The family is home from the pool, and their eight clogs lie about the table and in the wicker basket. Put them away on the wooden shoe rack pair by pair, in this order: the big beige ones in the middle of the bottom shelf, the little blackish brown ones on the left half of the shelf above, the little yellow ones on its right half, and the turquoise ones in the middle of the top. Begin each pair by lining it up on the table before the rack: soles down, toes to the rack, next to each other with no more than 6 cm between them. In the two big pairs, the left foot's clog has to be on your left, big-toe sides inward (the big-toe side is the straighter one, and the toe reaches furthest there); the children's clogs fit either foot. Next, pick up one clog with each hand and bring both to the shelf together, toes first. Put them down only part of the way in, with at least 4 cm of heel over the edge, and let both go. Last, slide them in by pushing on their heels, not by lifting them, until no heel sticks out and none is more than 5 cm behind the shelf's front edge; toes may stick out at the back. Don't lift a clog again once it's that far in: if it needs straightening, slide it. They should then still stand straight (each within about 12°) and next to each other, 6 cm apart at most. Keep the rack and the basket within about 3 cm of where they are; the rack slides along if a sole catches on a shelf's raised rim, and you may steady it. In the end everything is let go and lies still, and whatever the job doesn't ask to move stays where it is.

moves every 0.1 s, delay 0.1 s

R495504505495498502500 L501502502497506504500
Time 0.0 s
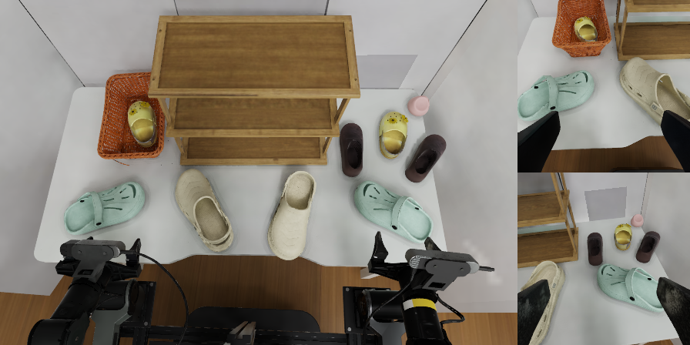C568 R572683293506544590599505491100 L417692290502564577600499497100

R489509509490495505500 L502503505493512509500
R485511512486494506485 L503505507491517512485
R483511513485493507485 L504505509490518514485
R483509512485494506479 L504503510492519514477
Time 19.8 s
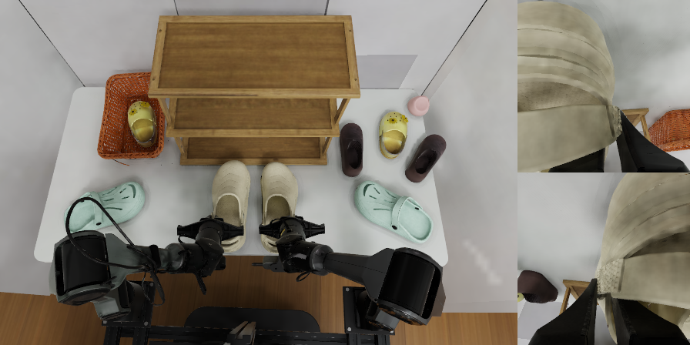C568 R518734315510583555401512501012 L465732314494580559400494498010

R499498501 L501498500
hold
hold
hold
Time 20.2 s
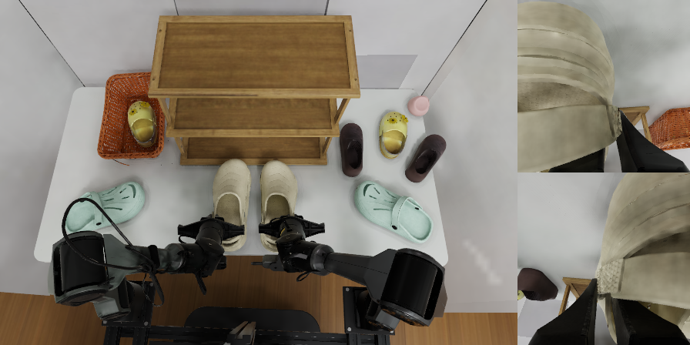C568 R518733315510583555401512501011 L465731314495580559400494498010

hold
R502498515503499500490 L498501514501500502491
R503496530505498500490 L497502529502500504491
R503496535506497500490 L496502535502500505491
R497499539506496500490 L501503538502501504491
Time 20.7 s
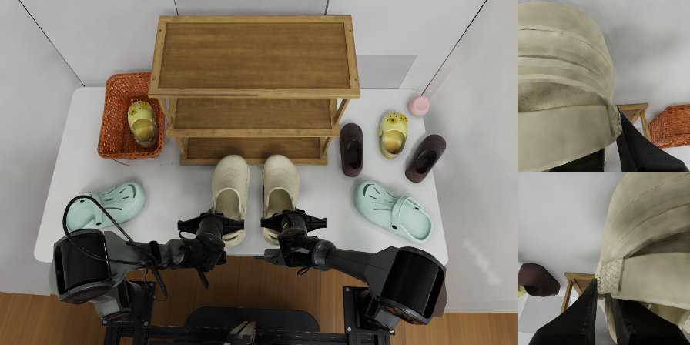C568 R519732321511581558401512502011 L464731318492579560400493497009

R494502541504495501490 L505504539501500502491
R492503539503495501490 L507504537
R492504540502496501490 L507504539
R493505540501496500490 L505505541501501500491
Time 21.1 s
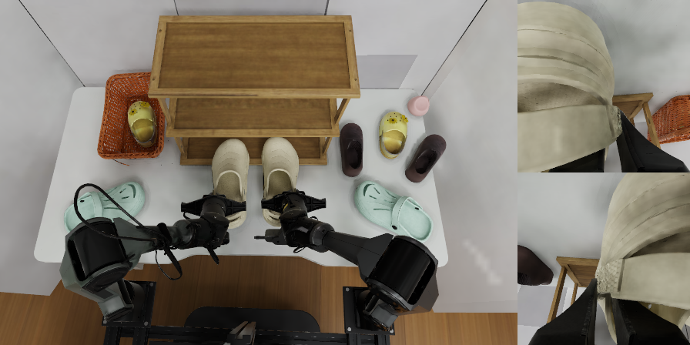C568 R519731334509578562401511501011 L465731331489578561401491495009

R494506538501496500490 L504505539
R495506539500496500490 L503505541
R496506541500497500490 L502505543
R496506538 L502505541
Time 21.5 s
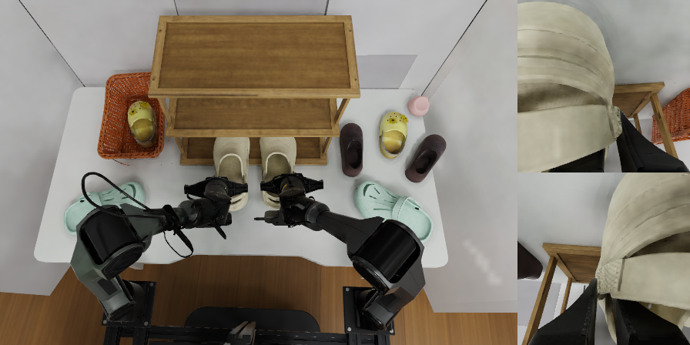C568 R518733349508577564401511499011 L465732346489578562401491493009

R496507536 L502506539
R496509535 L501508538
R496511532 L501510534
R496513528 L501512530
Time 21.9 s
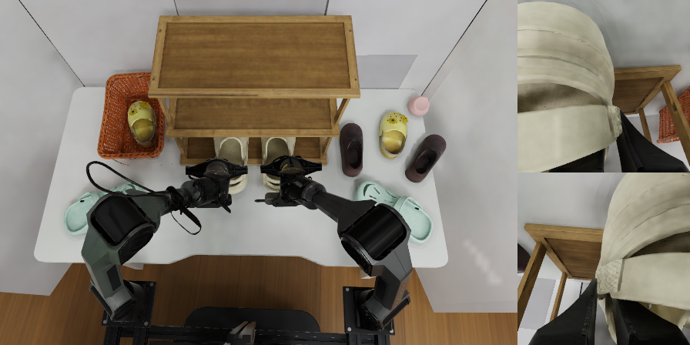C568 R518734360509577564401512499011 L465733357488577562401490494009

R496515519 L502515522
R495518513 L502517515
R494513507 L502514508
R494508504 L503508505
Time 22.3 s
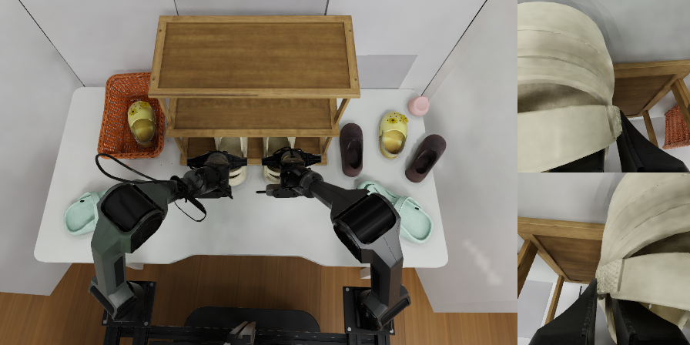C568 R519739366510577563401513499011 L464738363488578561401489494009

R494503502500498502529 L503503504500501499531
R494503501500498502529 L503501504501501499531
R495503500500498502521 L502502503500501499523
R496504499 L501504501
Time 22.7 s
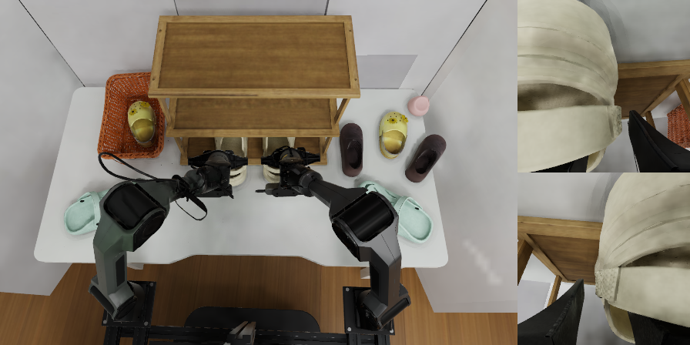C568 R518739367508577564401512498039 L464738364489578562401490495039

R496491494 L502490496
R497477489 L504476491
R504469481499499504500 L501466484501499497500
R512468475498499508500 L498461477502497495500
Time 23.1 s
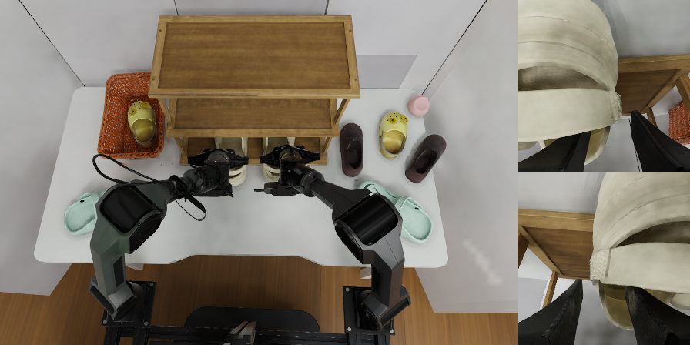C568 R517732366504577564400508497039 L466732363491578562400492496039

R518481468498496512500 L495471471503497493500
R521492466498494516500 L492483467503497492500
R510501464499491518500 L497495464502500492500
R499504464499488519500 L505500464502504492500
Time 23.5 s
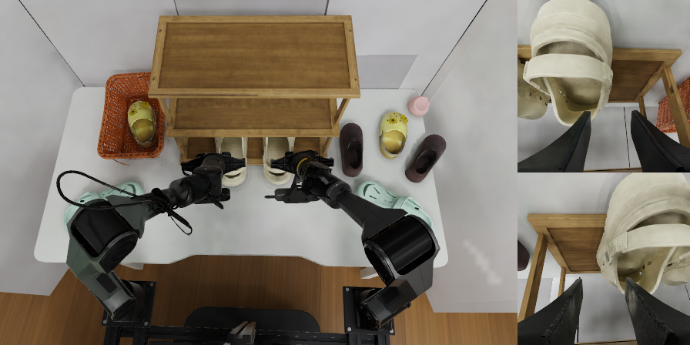C568 R523727357493577563400495494039 L464724355494576565400499492039

R486509466499486518500 L514507465500508494500
R479511468498485516500 L518512465499511496500
R476516471497486515500 L517520469498511499496
R477519472496487514500 L515526471497511501500
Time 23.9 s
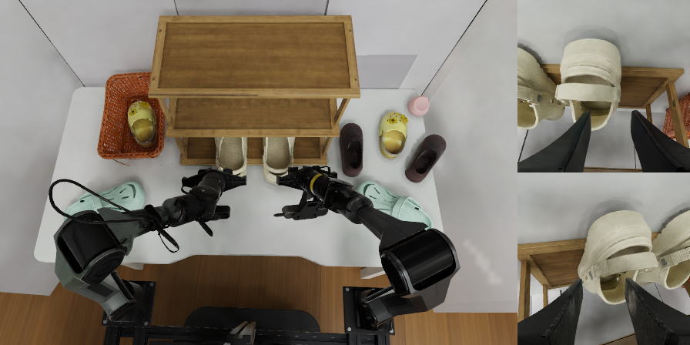C568 R520729347469575559405476480039 L468726344504575566400505501039

R482522477494491513495 L511529478496509502500
R487524481492494511495 L507532482495506503500
R490522484493496509500 L504529486495505504500
R494516488495498506500 L501521490496503503500
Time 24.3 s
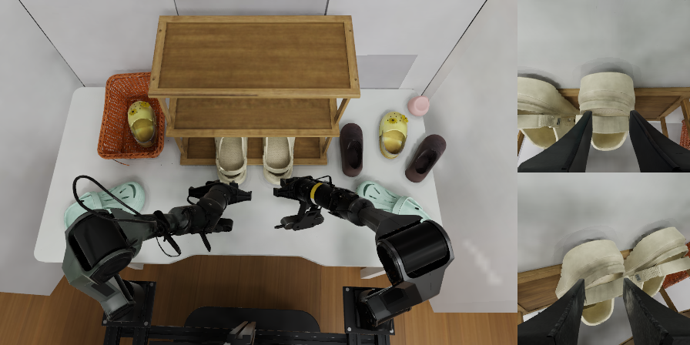C568 R514734341453572551412462473035 L472733338509577563401505509036

R496515490495499504500 L500518492497502503500
R498514492495500504500 L499518493497502503500
R498514492495500504500 L499518493497502503500
R498513492495500504500 L499516493497502502500
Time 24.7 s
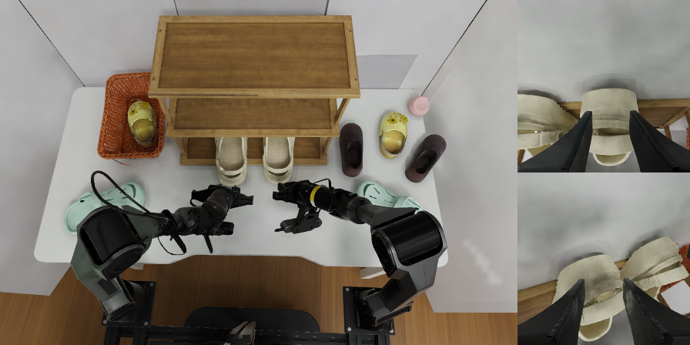C568 R512738339448571547414456473035 L473739337509579560401503511036

R499512492495500503500 L499515493497502502500
R499512493495501503500 L499514494497501502500
R499512492495501503500 L498515494497501503500
R499511492496500503500 L498513494497501502500
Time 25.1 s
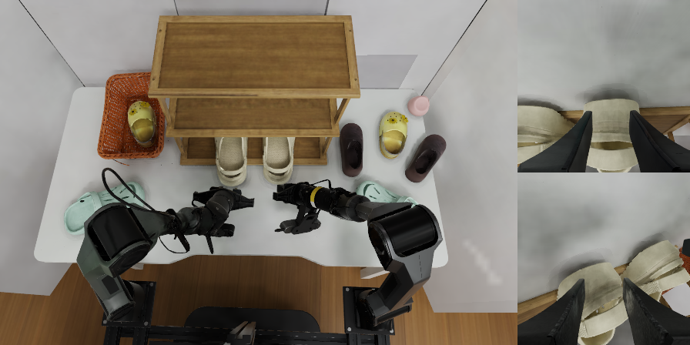C568 R512741339447571545415453474035 L473741337509580559401502512036

R500508493497500502500 L499509495
R500506494 L499506496
R500505494 L498505497
R500505494 L498505497
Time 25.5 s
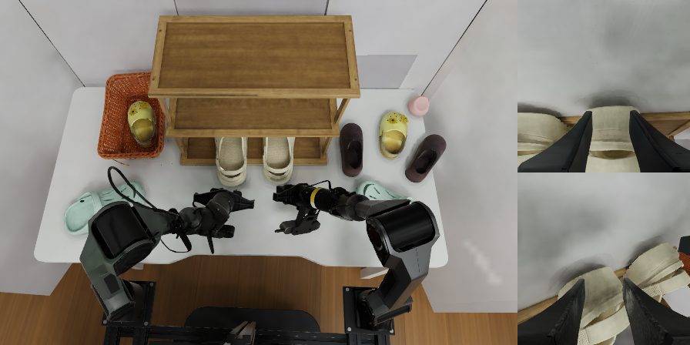C568 R512742338445571544416452475035 L474743336509581558401502513036

R500505494 L498505497
R500504495 L498503497
R500503497 L498502498
L499501499
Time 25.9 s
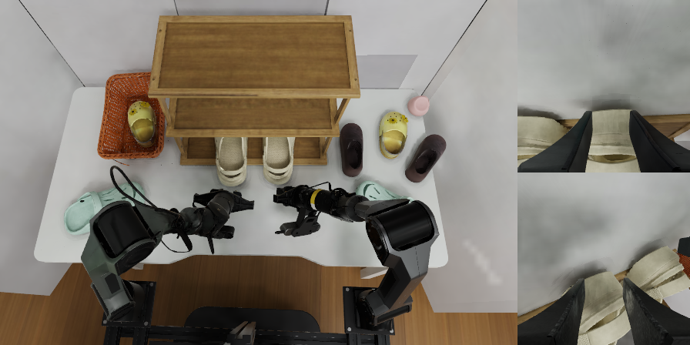C568 R512743337445572543416451475035 L473744335508582557401501513036

hold
hold
hold
R502505510 L498502506499499501500
R505510521500501499500 L497504513498498502500
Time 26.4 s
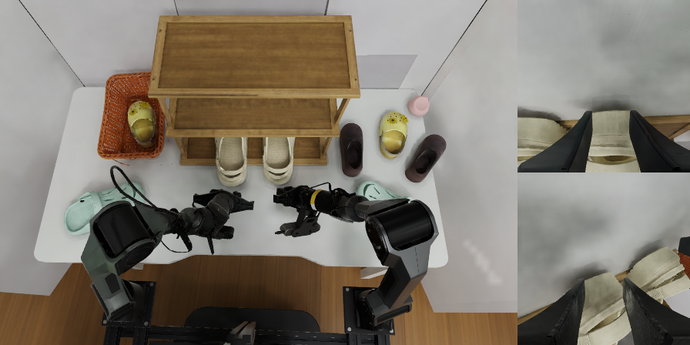C568 R512743337445572543416451476035 L473744335508582557401501513036

R503507534 L498503527
R500500543 L498500539
R499497545501502500500 L499498543
R501496544 L500496543
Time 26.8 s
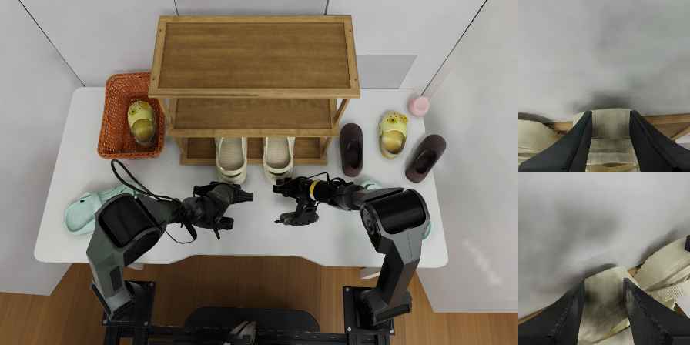C568 R511746346445572543417450476035 L472746343506583556401499512036

R502496541500503499500 L500496541501500499500
R503495537500503499500 L499495537
R503495532501503498500 L500495531
R503496524501503498500 L500495523
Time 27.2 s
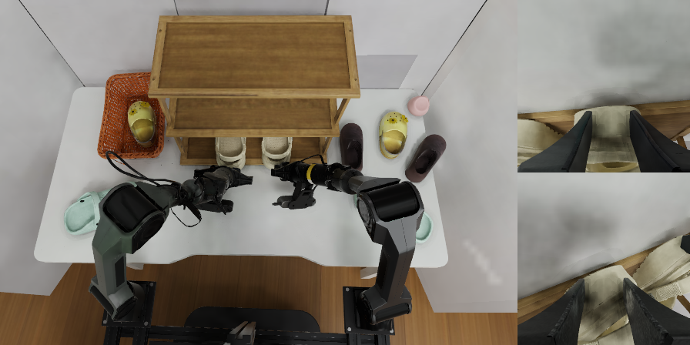C568 R510745358445572543417450477035 L471746356506583555401499513036

R504496521501503498500 L501495519502500498500
R504496520501503499500 L501494518
R504495520501503499500 L501494518
R505495519502503499500 L501493517
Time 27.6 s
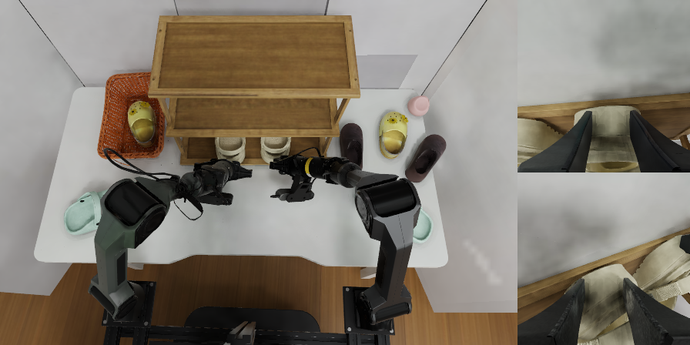C568 R509745362446572543416450479035 L471746360507583556401499513036

R505494518502503498500 L501493516
R505495518502502498500 L501493515
R505494518502502498500 L501493515
R505494517502502499500 L501494514
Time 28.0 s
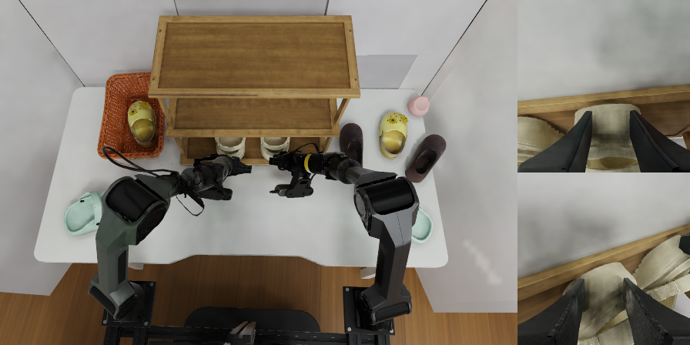C568 R509745364446573542416450479035 L471746363507583556401499514036

R505494515502503499500 L502494511
R505493515503503499500 L502494508
R505493514503503499500 L502494507
R505493514503503499500 L502494506
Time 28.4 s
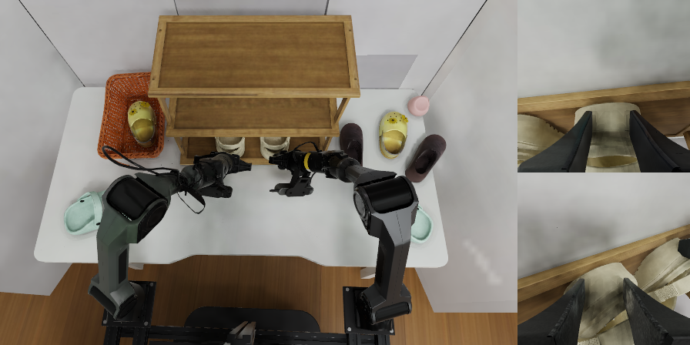C568 R509746365446573542416450479035 L471746364507583556401499514036

R505493514503503499500 L502494506
R505493514503502499500 L502494506
R505494512503502499500 L502494506
R504497506 L501495505
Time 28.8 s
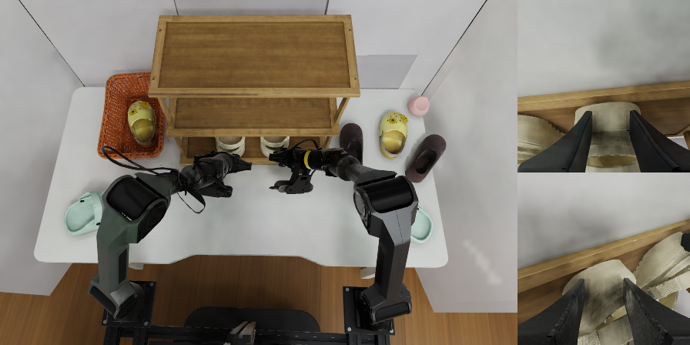C568 R510744368447572544416450480035 L471746365507583556401499514036

L501495504
L501496504
L500496503
L500498502
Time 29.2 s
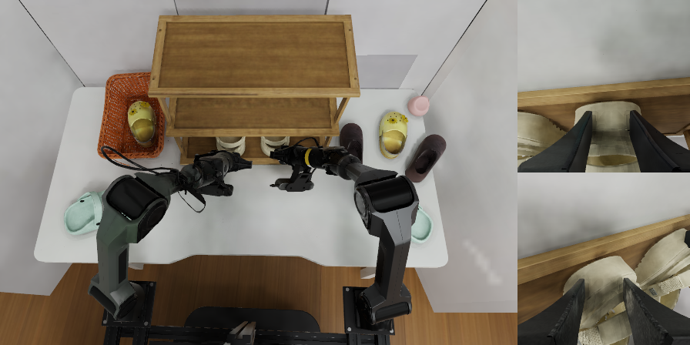C568 R510744369447572545415451480035 L471745366508582557401500513036

L499501498
L499501497
L499501497
L499501497
L499501497
L499502497
L499502498
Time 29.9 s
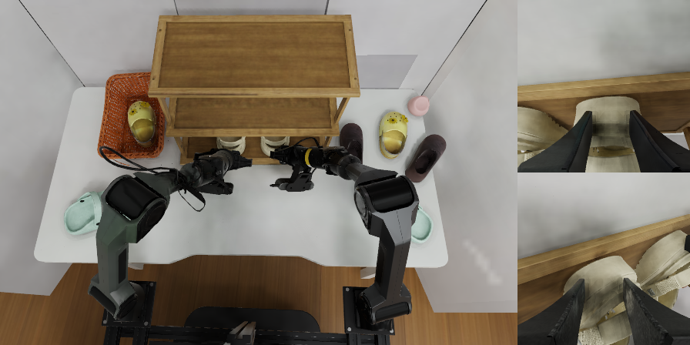C568 R510744369447572545415451480035 L471744367508582557401501512036

L499502499
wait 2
R502498484500501500500 L499498485
R504495470499502501500 L498495470499498499500
R503494464 L499494464
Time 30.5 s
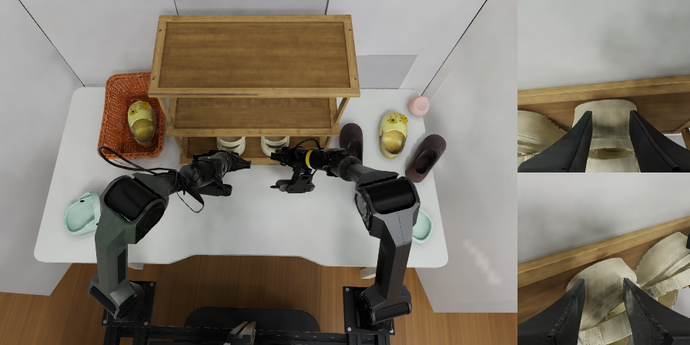C568 R511744366448572545415451481035 L470744364507582557401500513036

R511494471496508504500 L494493472499493496500
R520494479492514506500 L485492482498487494500
R526494484490518508500 L479492489497483493500
R531495488489521509500 L477493492496482492500
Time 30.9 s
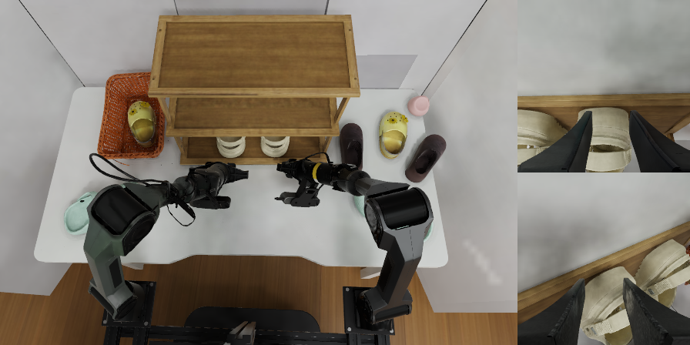C568 R517742356451574546415448492035 L468742355508583556400505506036

R530495490489522509500 L476494493496480492500
R529495491490522510500 L476495494496480491500
R528495493490522510500 L477495494496480491500
R528496494491522510500 L477495494496480491500
